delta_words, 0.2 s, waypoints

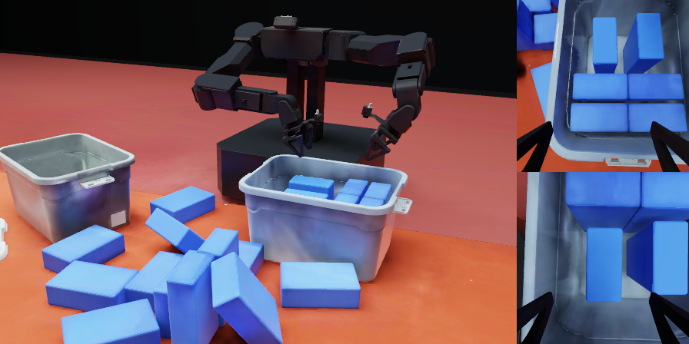R 161 542 1707, 39 91 -17, -38 -1 -93, 98. L 341 475 1475, -52 82 22, 39 -1 92, 98. Camera 879, 0 34 94, 100 0 0

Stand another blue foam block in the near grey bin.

R away 2 tipaway 1 cw 1 open 2 L right 0 tipaway 0 open 2
